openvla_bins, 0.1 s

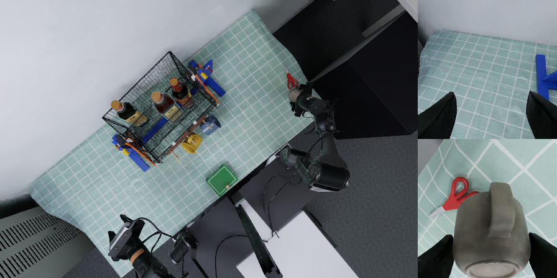R 378 -188 1006, -10 -41 91, -21 90 38, 64. L -305 291 777, -69 -43 58, 58 -81 8, 58. Camera 1085, 0 -4 -100

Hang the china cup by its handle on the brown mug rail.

117 123 124 139 140 104 58 128 128 128 128 128 128 153
